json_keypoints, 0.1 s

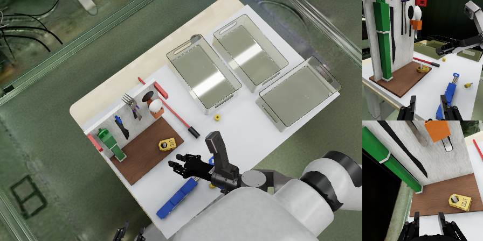R 280 -90 141, 81 39 -43, 12 -84 -53, 32. L 206 133 132, 51 -86 -8, -85 -51 13, 42. Camera 109 34 1206, 23 -20 -95, -64 -77 0
{"right": {"points": [182.4, -136.4, 192.6, 276.9, -67.8, 154.7, 283.4, -111.9, 127.1]}, "left": {"points": [145.2, 235.8, 141.0, 179.4, 116.7, 135.6, 232.4, 148.7, 127.5]}}

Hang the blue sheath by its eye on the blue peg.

{"right": {"points": [160.7, -158.2, 182.0, 255.3, -90.0, 143.4, 258.3, -132.2, 112.1]}, "left": {"points": [145.3, 235.7, 141.1, 179.1, 116.3, 135.9, 233.1, 149.0, 127.7]}}
